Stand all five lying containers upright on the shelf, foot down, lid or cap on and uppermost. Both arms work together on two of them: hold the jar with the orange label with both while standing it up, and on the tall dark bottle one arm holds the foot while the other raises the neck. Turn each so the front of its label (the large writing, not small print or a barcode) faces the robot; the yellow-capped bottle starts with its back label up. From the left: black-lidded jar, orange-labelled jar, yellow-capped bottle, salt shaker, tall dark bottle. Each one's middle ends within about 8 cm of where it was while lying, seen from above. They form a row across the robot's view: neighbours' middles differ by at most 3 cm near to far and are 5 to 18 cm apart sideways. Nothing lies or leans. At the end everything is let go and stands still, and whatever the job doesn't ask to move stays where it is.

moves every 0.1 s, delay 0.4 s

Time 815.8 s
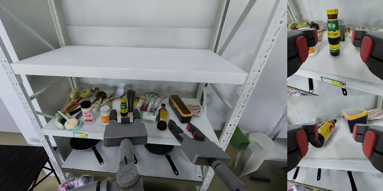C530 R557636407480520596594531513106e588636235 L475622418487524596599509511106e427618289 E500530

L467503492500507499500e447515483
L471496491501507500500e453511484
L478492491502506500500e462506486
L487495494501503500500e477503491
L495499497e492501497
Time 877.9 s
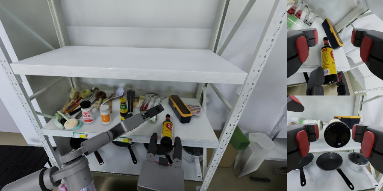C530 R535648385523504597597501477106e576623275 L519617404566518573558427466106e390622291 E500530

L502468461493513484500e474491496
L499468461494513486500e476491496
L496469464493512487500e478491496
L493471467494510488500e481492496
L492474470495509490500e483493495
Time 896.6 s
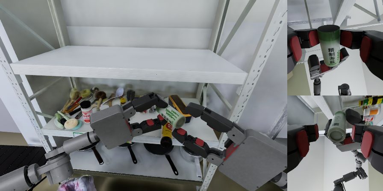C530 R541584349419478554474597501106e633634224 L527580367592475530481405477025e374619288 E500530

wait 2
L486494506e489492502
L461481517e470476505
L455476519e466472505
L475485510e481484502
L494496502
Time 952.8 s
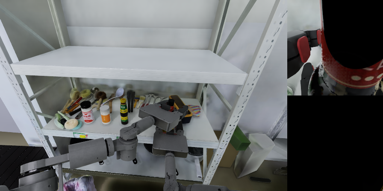C530 R544649433515503599599501485094e579611292 L554620427560525576578504437093e429593305 E500530

L502499499
L501499499
hold
hold
hold
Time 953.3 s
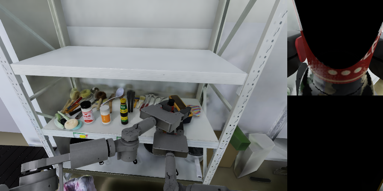C530 R544648433515502599599500485106e579611291 L555621426560525576578504437106e430592305 E500530

hold
L496501495
L492501491
L490503490501500500500
L490504490e487523493
L491503489500501500500e488523492
L491503489
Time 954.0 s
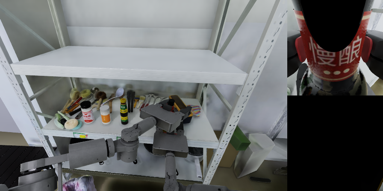C530 R544648433515502599599501485106e579611291 L555619425560524576578504437106e428593305 E500530

L490503489500501499500
L490503489
L490504489e492522487
L491503489501501500500e495523484
L491504489
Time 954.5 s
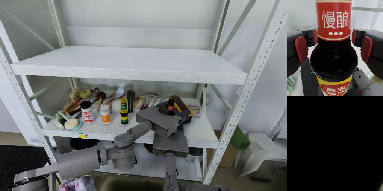C530 R544648433515502599599500485106e579611291 L550620419562523575577504436106e422602303 E500530

L491502490
L491503491
L492503492500501500500e497516486
L494502492e499517484
L494502492
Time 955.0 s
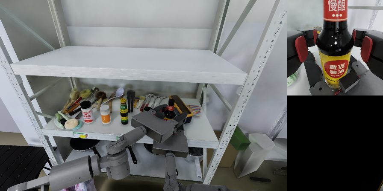C530 R544648433515502599599500485106e579611292 L546621414563522575576505435106e417610299 E500530

L495501494
L496502495
L496502495e499509490
L496501495501501500500e500510489
L497501495
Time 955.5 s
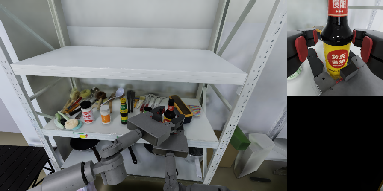C530 R544648433515502599599500485106e579611292 L542622410563522574576504435106e414617294 E500530

L497501496
L497501497
L497501497
L497501496e501506492
L497501496e502507491
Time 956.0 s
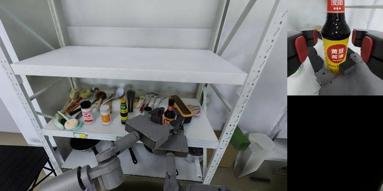C530 R544648433515502599599501485106e579611292 L540623407564521574575505434106e413620291 E500530

L498501496
L498500497
L497501497
L497501497
L497501497
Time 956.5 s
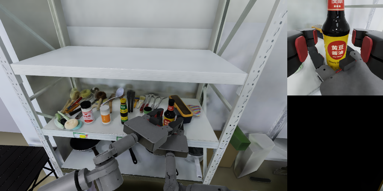C530 R544648433515502599599501485106e579611292 L539623405564521574575505434106e412622288 E500530

L497500497500501500500
L498500498e501505493
Le504505493
L502500498
hold
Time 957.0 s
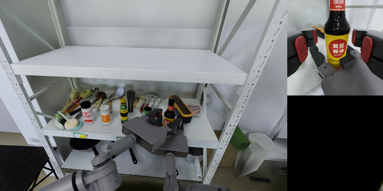C530 R544648433515502599599501485106e579611292 L537623404564521574575505434106e411623287 E500530

hold
hold
hold
L500499500500506500500
L501497500500512500500
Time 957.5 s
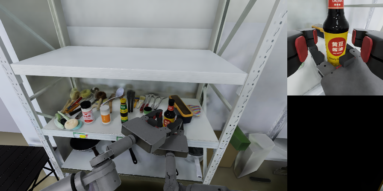C530 R544648433515502599599501485106e579611292 L537624403565521573574505433106e410623287 E500530

L499497501500515501500
L500495500500515501500
L500496500499515500500e465455534
L500495500499515500500e470443534
L498495501499508500460
L498495502500502499460
L500499501501500500460
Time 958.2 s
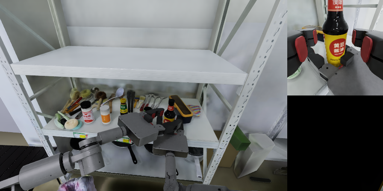C530 R544648433515502599599501485106e579611292 L538623403579522557558505418106e394611300 E500530

L500500500500500500460
L500500500500500500460
L500500500500500500467
L500500500500500500470
L500499500500500500470
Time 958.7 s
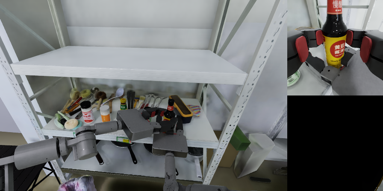C530 R543648433515502599599500485106e579611291 L538622403585522549549505413051e387598308 E500530

L500500500500500500470
L502496504
L504492508
L505491510
L504491509500500500473
L503494505501500500473
L502496501501500500473
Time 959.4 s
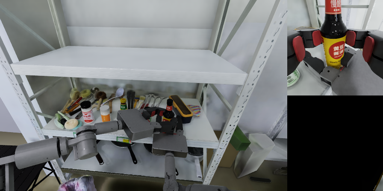C530 R543648433515502599599501485106e579611291 L538622403585523548549504413041e388597308 E500530

L501497500
L500498500
L500497500
L500497500
L501498500
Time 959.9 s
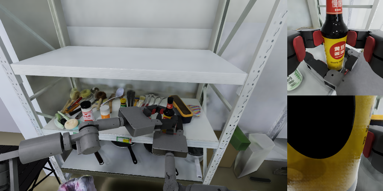C530 R543648433515502599599501485106e579611291 L539621406584524549549505413040e390595310 E500530

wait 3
L501498505500496500490
L501497511500492500490
L501498514500491501490
L502500512499492501490
L502499513500491501490e536524481
L502500514500491501490e540523479
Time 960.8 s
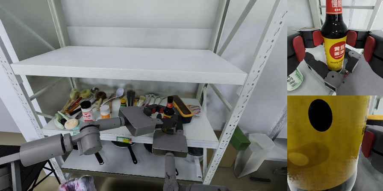C530 R543648433515502599599501485106e579611291 L539620408582524552553505415039e393599308 E500530

L503502513500491501490
L502501511500491500490
L502500511500491500490
L503500512499492501490e519495498
L503500511499492501490e514491503
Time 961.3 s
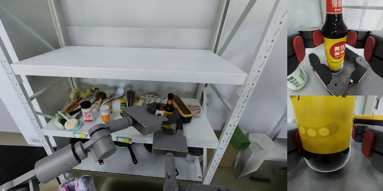C530 R543648433515502599599501485106e579611291 L540619415572525564565505424039e410611299 E500530

L501499511501493501490
L501499508501494501490
L502500507500495500490
L502499508500495500490e502487510
L501499508500495501490e500485512
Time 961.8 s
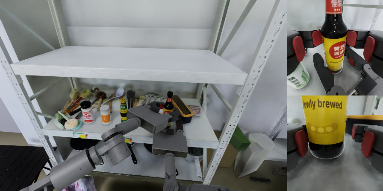C530 R543648433515502599599501485106e579611291 L540620422561526575576505435038e422611296 E500530

L500498507501496501490
L500498506501496501490
L501499505500496500490
L501498505500497500490
L500498504500497500490
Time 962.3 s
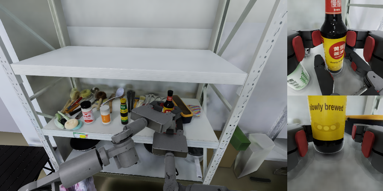C530 R543648433515502599599501485106e579611291 L541620426554527580582506443038e427607297 E500530

L500499504500497501490
L500499504
L500500503
L500503501
L499504500
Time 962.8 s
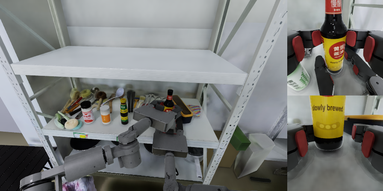C530 R543648433515502599599501485106e579611291 L541620428549527583585505448038e428602301 E500530

L500503500
L500504500
L500504500
L500504500
L499502500
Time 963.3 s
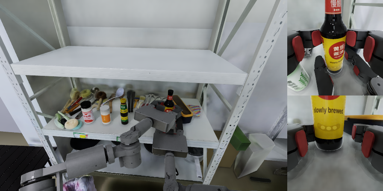C530 R543648433515502599599501485106e579611291 L542621429548527583586506449038e429599302 E500530

hold
hold
hold
L499501500500499500540
L499500500500499500540
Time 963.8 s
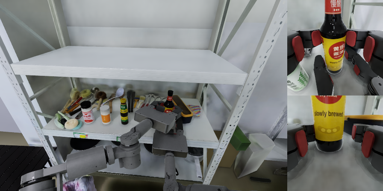C530 R543648433515502599599501485106e579611291 L542622429548527583586506449038e429600302 E500530

L500500500500500500540
L500501500500500500538
L500500500500500500540
L500500500500500500515
hold
L500500501500500500509
hold
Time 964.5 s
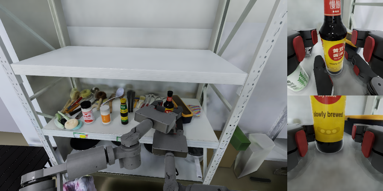C530 R543648433515502599599501485106e579611291 L542622429548526584586506449100e429600302 E500530

hold
hold
R499499499 L497499495
R497499499 L494499489
R496499499 L492498488e495518490
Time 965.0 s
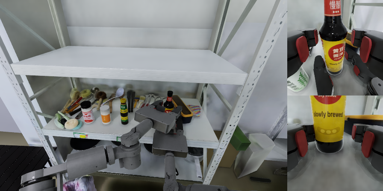C530 R543648433515502599599501485106e579611291 L542622429548526584586506449106e429600301 E500530

R496499499 L492501488e497520487
R496499498 L491501488
R497499498 L494499490
R497499494 L494500490
R497499489 L493500489e497514490
R496500486 L492499488e498515488
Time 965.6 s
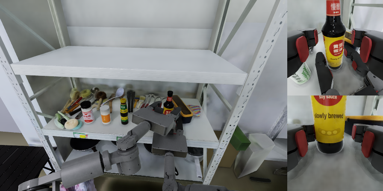C530 R543648432515502599599501485106e578611291 L539620423548526584586506449106e426606298 E500530

R497500486 L492501487
R497499486 L493499487
R497499489 L494500490
R498499489 L494500491
R498499487 L493500490e499511489
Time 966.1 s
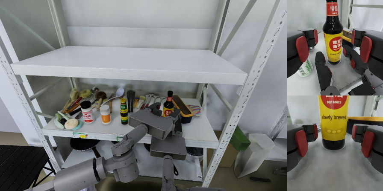C530 R541647428515502599599501485106e579612291 L537620418549526583585507448106e424611295 E500530

R498498486 L493500489e500512487
R498498486 L494501489
R498499487 L494500490
R498499488 L494499491
R498499490 L495500492
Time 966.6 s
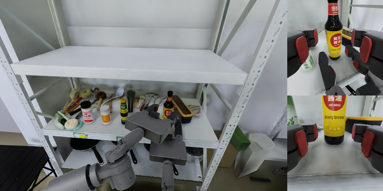C530 R540647422515502599599501485106e581613291 L533619412549526584585507448106e421616292 E500530

R499499491 L497500496e503506492
R499499491 Le505504492
R499500492
R499500493
R499499494e499498502
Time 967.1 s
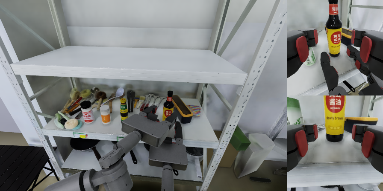C530 R538647415515502599599501485106e582614290 L530618407548526584586506449106e420620289 E500530

R499499495e499497502
R499500495
R499499495
R499499495
R499500496
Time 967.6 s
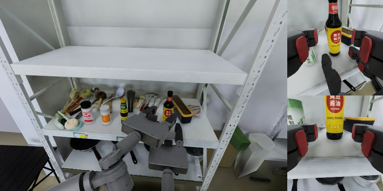C530 R538647411515503599599501485106e583615290 L530619407548526583585507448106e421621287 E500530

R499500496
R499500496
R499499496
R499499496
R499500496
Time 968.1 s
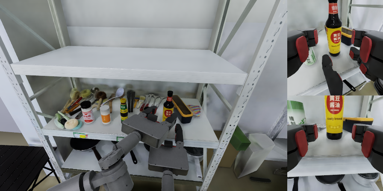C530 R538646409515502599599501485106e583615290 L530619407548526583585507448106e421621287 E500530

R499500496
R499499495 Le503502496
R499499497 Le503502496
hold
hold
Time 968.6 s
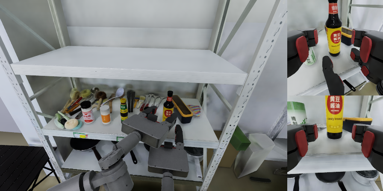C530 R537646407515503599599501485106e583615289 L530619407548526583585507448106e421621287 E500530

hold
hold
hold
hold
hold
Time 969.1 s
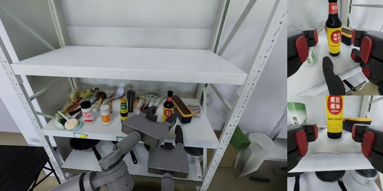C530 R537646406515503599599501485106e583615289 L530619407548526583585507448106e422621286 E500530

hold
hold
hold
hold
hold
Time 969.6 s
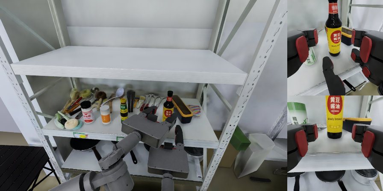C530 R537646406515503599599501485106e583615289 L530619407548526583585507448106e422621286 E500530

hold
hold
hold
hold
hold
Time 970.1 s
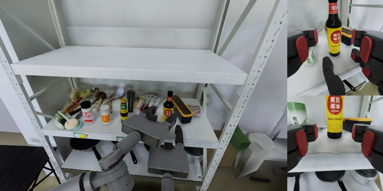C530 R537646406515503599599501485106e583615289 L530619407548526583585507448106e422621286 E500530

done
